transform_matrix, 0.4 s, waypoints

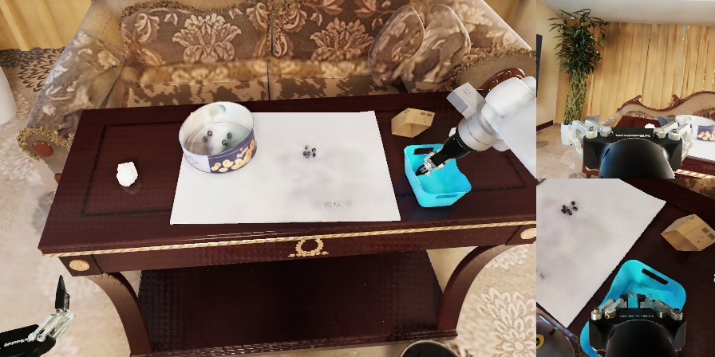R 726 -338 32, 32 21 -92, 55 -84 0, 16. L 419 428 149, 98 17 5, 17 -98 8, 103. Camera 86 58 765, 66 -3 -75, -5 -100 0
right matrix: 0.774 0.549 0.317 0.726 0.505 -0.836 0.213 -0.338 0.382 -0.005 -0.924 0.032; gripper: 0.016
left matrix: -0.066 0.169 0.983 0.419 0.073 -0.982 0.173 0.428 0.995 0.083 0.052 0.149; gripper: 0.103

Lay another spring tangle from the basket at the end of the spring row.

right matrix: 0.773 0.546 0.323 0.704 0.503 -0.838 0.213 -0.320 0.387 -0.002 -0.922 0.100; gripper: 0.000
